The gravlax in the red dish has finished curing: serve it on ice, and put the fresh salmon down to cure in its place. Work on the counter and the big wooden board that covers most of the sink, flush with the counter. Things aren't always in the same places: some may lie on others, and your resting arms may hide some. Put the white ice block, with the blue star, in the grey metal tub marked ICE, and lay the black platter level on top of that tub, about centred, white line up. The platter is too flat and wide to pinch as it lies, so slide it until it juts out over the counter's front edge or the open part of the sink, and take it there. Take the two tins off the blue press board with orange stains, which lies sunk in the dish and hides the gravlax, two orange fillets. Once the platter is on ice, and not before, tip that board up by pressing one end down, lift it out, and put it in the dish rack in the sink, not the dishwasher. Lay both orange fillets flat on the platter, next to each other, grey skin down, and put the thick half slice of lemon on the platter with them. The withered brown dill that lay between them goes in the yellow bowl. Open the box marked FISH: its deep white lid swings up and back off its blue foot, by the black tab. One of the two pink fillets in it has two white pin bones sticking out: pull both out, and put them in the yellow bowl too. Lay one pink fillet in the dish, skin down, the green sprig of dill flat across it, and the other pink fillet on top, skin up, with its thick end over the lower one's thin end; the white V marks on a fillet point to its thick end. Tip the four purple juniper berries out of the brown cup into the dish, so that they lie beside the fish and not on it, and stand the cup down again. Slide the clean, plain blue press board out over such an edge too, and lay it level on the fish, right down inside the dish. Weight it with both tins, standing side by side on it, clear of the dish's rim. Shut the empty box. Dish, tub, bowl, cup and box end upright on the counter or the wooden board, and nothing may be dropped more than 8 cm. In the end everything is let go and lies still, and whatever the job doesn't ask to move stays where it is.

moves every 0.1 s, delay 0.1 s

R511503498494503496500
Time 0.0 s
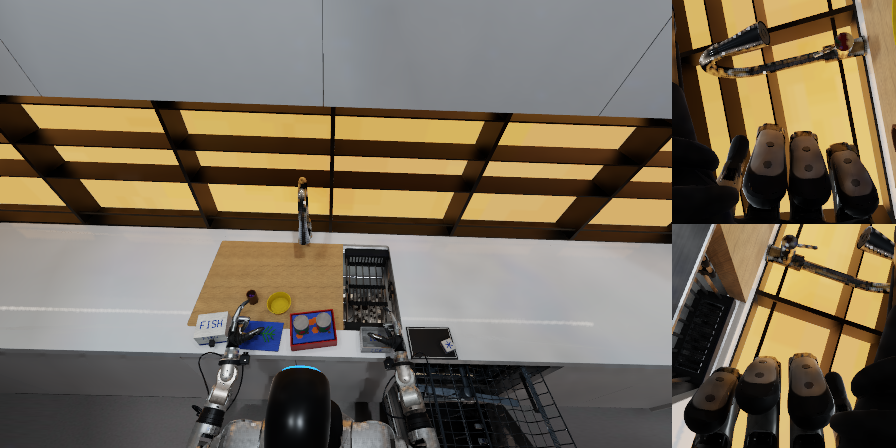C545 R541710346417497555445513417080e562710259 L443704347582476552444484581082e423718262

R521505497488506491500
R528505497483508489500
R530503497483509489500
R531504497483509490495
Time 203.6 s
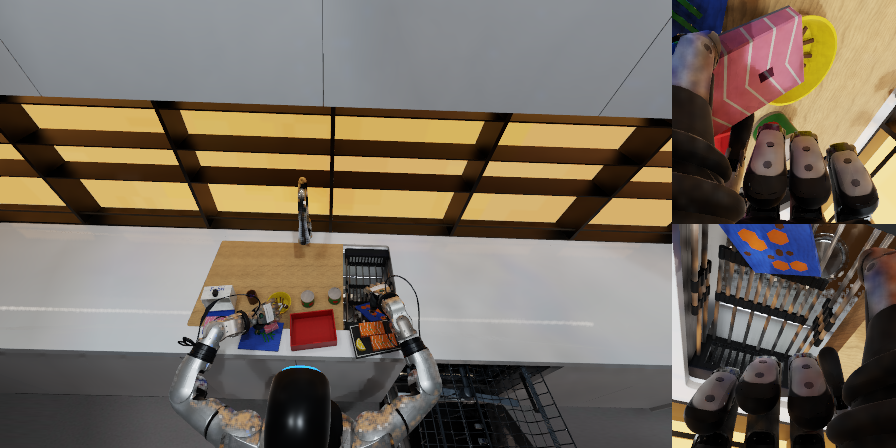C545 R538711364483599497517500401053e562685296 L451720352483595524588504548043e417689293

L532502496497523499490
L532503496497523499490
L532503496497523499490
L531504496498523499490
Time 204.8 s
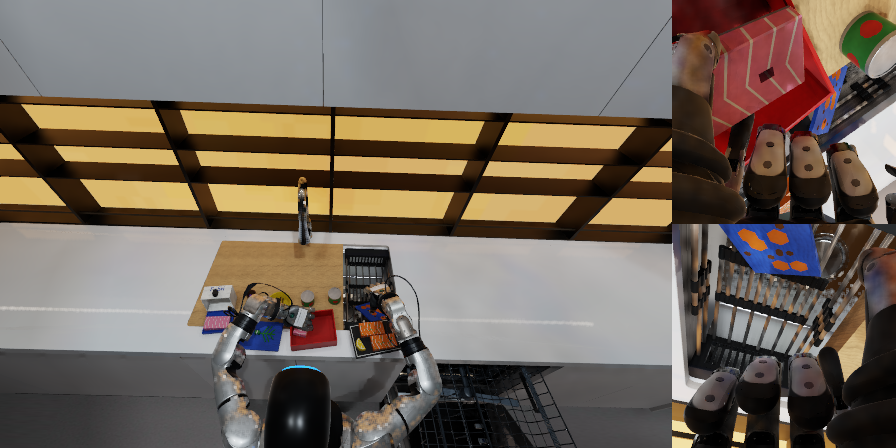C545 R538711364483599497517500401053e562685296 L481723350505597524597501477043e437685312

L511502500500508500490
L510503499500506500490e509490504
L509504499500506500490e509489503
L511503498499506498490
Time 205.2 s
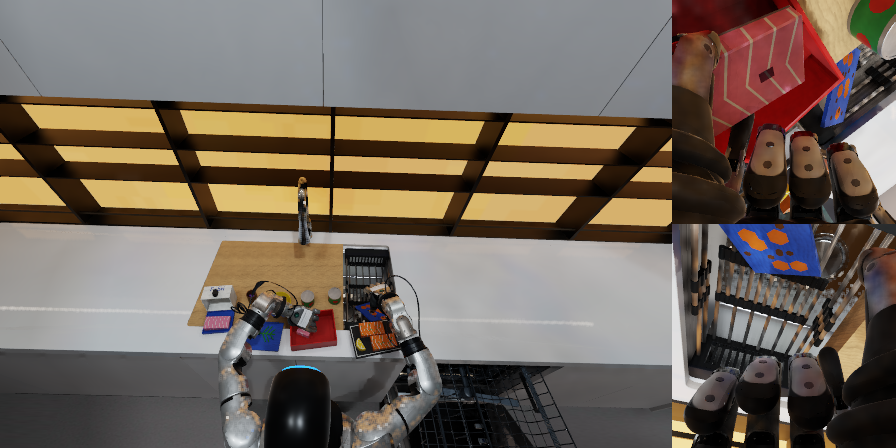C545 R538711364483599497517500401053e562685296 L484724351506597524595502468043e441683313

L510505498499505499490
L510503499500505499490
L507500501501504499490
L505498501
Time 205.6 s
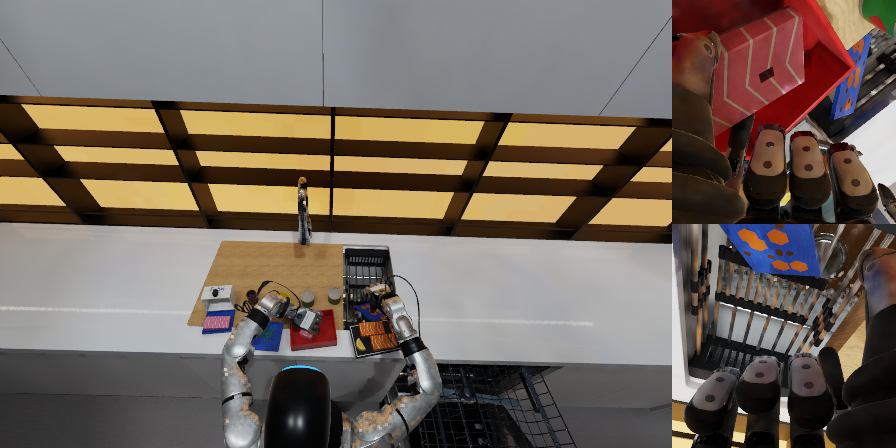C545 R538711364483599497517500401053e562685296 L486726350508597522593501463043e444683314

L503497501
L504497500
L504497500e504493501
L504497500e504493501
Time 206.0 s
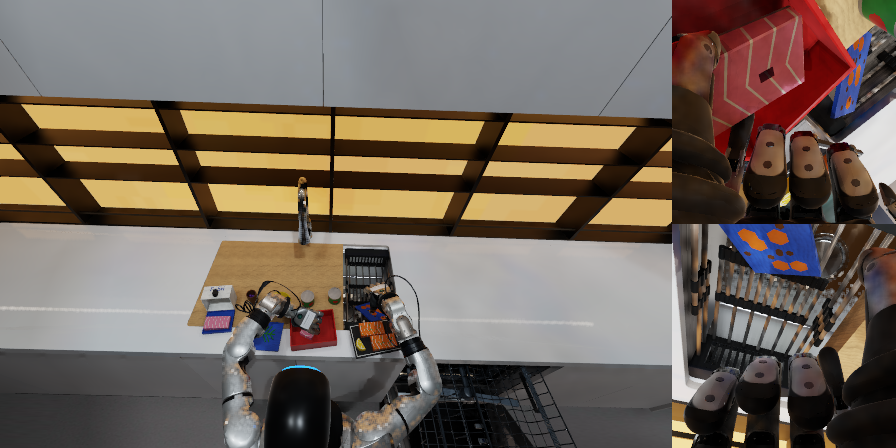C545 R538711364483599497517500401053e562685296 L487726350508597523592501462043e444683314

L504497499
L503499500
L503497500
L504497500
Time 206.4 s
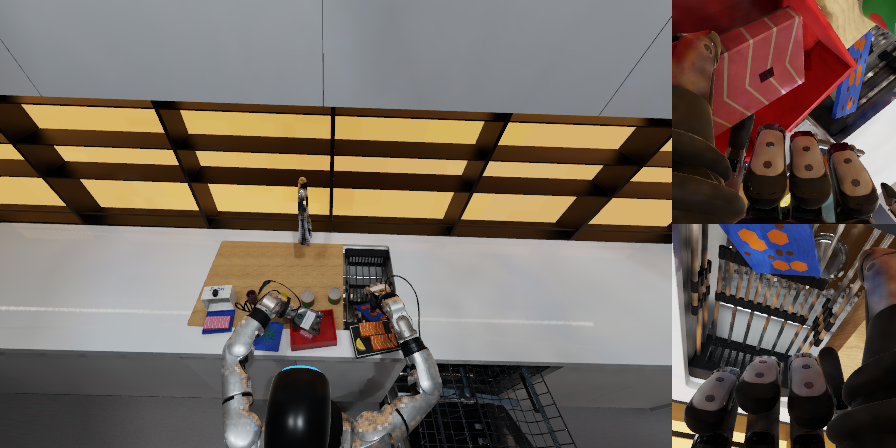C545 R538711364483599497517500401053e562685296 L487726350508597523592501461043e445681314

L504497500
L504497500
L504497500
L504497500
L504497500
L504497500
L504497500
L504497500
L504497500
L504497500
L504497500
L502497500
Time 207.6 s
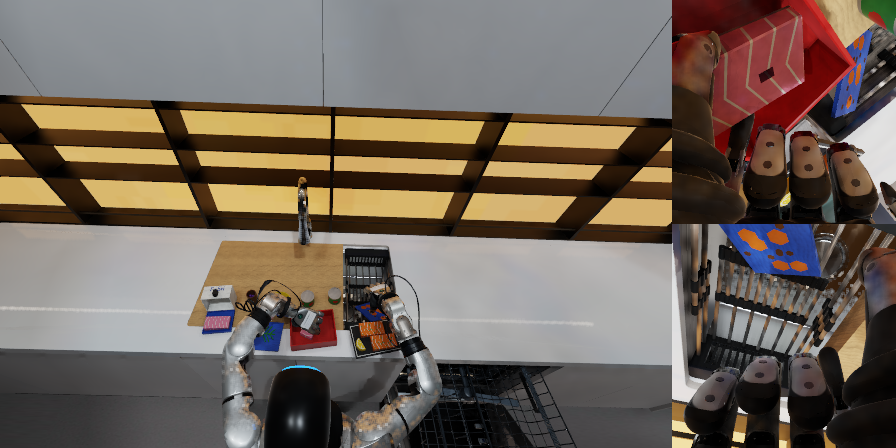C545 R538711364483599497517500401053e562685296 L487726350509597523592501461043e445681314

L501499500
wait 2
L502503498497500499490
L503508496494500498490
L501515497495500498490
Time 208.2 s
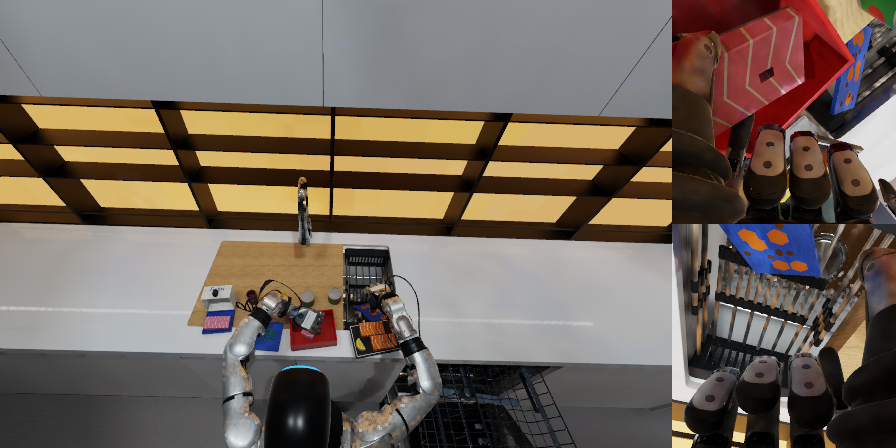C545 R538711364483599497517500401053e562685296 L488726350510597521592499461043e446682315

L498522499497499500490
L497522501
L498520501
L497512501
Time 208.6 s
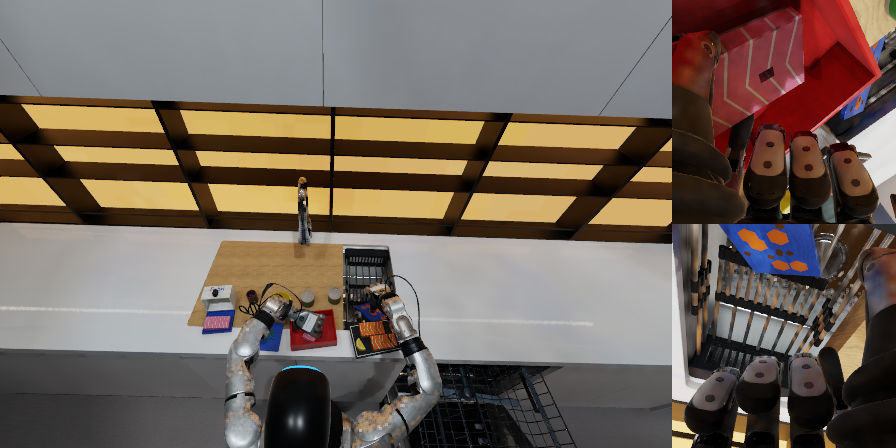C545 R538711364483599497517500401053e562685296 L489732349512598517592495461043e448685315

L498507500
L498503500500500501519
L498503499500500501519
L498503499500500501511
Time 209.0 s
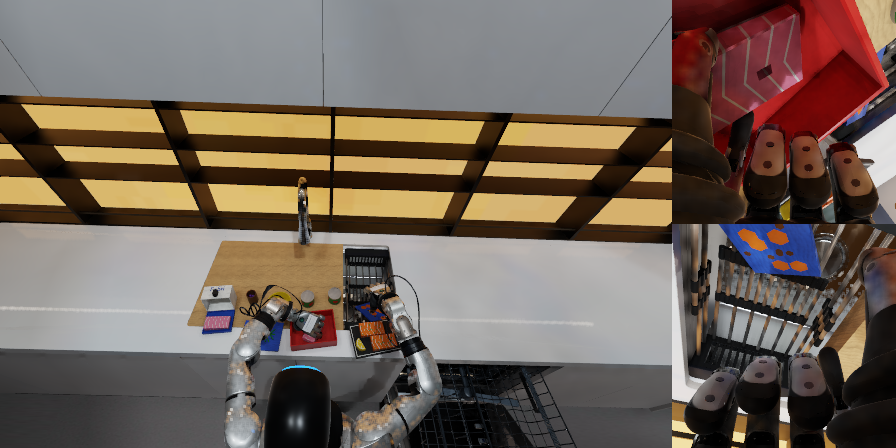C545 R538711364483599497517500401053e562685296 L488734349512598518592496462050e448686315

L499503499
L499503499
L499503499
L499503499
L499503499
L499503499
L497489496
L494475494
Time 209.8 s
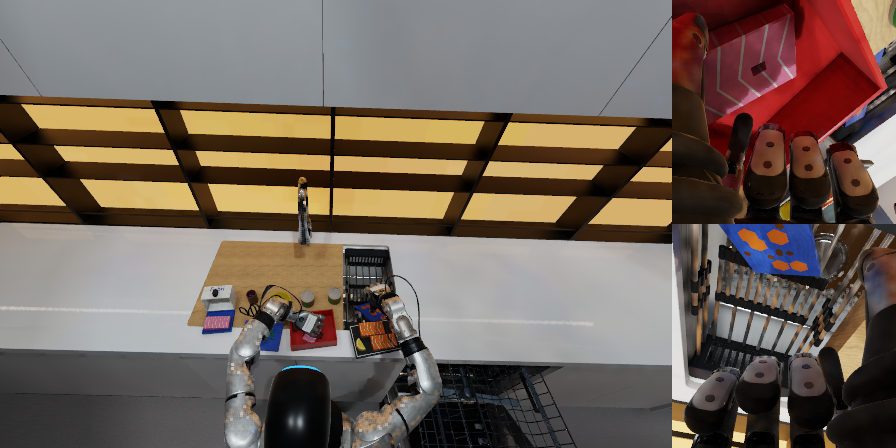C545 R538711364483599497517500401053e562685296 L488734350512598518592496462056e447686315

L491472492497494500500
L488477493495488499500e477485492
L484483494493482497500e474490489
L483486495493480497500
